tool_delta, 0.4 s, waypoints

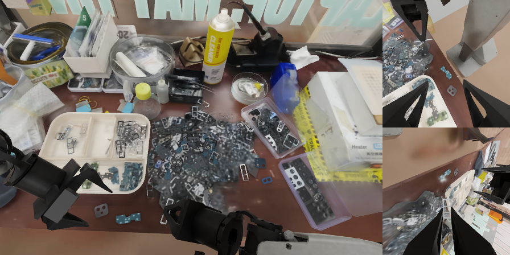R -21 478 43, -68 67 30, -67 -73 13, 16. L -175 466 52, 61 73 -31, -53 9 -85, 72. Camera 586, 4 89 45, 100 -5 0

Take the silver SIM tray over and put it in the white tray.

R497503471447499510485 L540463519510553490502
